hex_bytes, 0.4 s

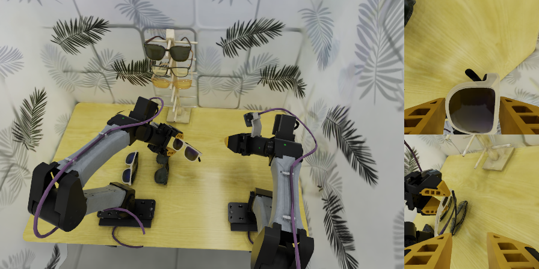R 91 672 385, -76 45 46, 64 64 43, 28. L -95 735 405, 62 77 15, 47 -52 71, 45. Camera 871, 0 86 52, 100 0 0

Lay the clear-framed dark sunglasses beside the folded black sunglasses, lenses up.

9BA95260F6137FB6737577C580D8CE9657F39E89F2
